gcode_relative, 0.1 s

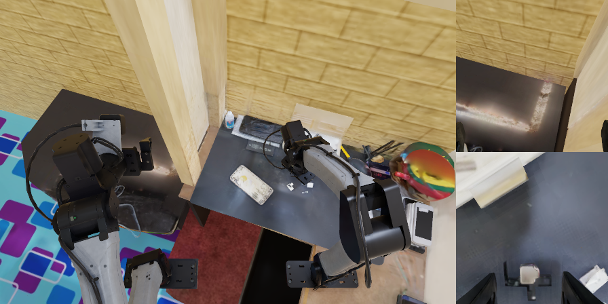R 309 -197 26, 17 -23 -96, -74 -67 3, 47. L 274 271 299, 83 -1 -55, 0 -100 1, 98. Camera -12 33 868, 42 1 -91, 0 -100 -1

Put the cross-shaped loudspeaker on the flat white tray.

T1 G91 G1 X-1.0 Y0.1 Z-2.5 A0.0 B0.6 C-0.1 S47.4
